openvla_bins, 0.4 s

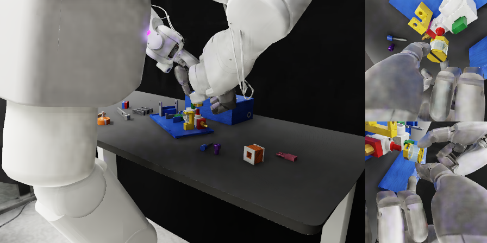R 84 -84 995, -47 15 87, -82 -43 -37, 17, tips -39 -86 193, -36 -108 192, -19 -80 97, 0 -82 92, 20 -87 81. L 53 -84 1044, 8 99 14, 94 -12 33, 28, tips -43 83 195, -42 120 197, -17 78 100, 1 80 93, 21 82 84. Camera 347, 0 -95 -30

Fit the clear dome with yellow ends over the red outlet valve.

128 128 128 128 128 128 51 128 128 128 128 128 128 128 128 128 128 128 128 128 128 128 127 130 128 128 128 128 0 128 128 128 128 128 128 128 128 128 128 128 128 128 128 128
